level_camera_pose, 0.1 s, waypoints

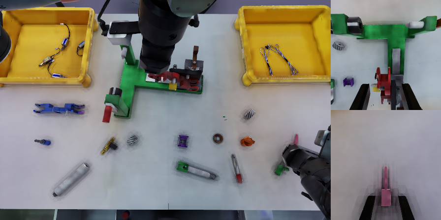R 415 587 43, 23 82 52, 93 -2 -38, 29. L -30 401 250, -19 98 1, 13 1 99, 43. Camera 602, 0 96 29, 100 0 0
R604647261523582552593498462029 L492600312481598501513501599043

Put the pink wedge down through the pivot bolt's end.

R604647261522582553593499463000 L492600312481598501512501599043
